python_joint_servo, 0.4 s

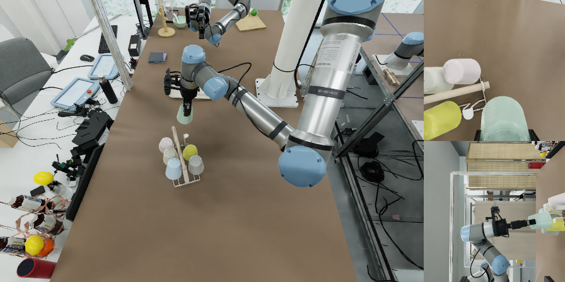R joints 43 -44 75 22 118 121, 479 33 438, 2 100 0, 0 0 -100, 88. L joints -63 -101 -116 -95 -126 -53, 526 429 282, 18 -9 -98, 10 -99 11, 61. Camera 387 1109 1013, 2 -57 -82, -100 -4 1
right.servo_j([0.745, -0.776, 1.311, 0.376, 2.059, 2.107])
right.gripper.move(0.088)
left.servo_j([-1.098, -1.762, -2.021, -1.659, -2.200, -0.924])
left.gripper.move(0.061)

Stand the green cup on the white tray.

left.servo_j([-1.055, -1.654, -1.990, -2.464, -2.194, -0.876])
left.gripper.move(0.021)
